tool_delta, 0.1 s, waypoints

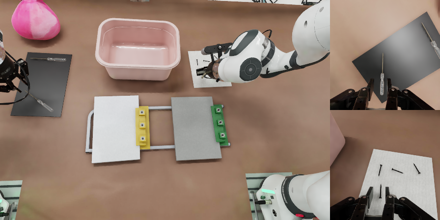R 261 825 533, -15 85 51, 96 0 27, 25. L -443 742 371, 0 100 0, 56 -1 83, 27. Camera 859, 9 92 37, 99 -10 0

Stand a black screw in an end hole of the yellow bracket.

R493500509500500500499 L500500500500500499501
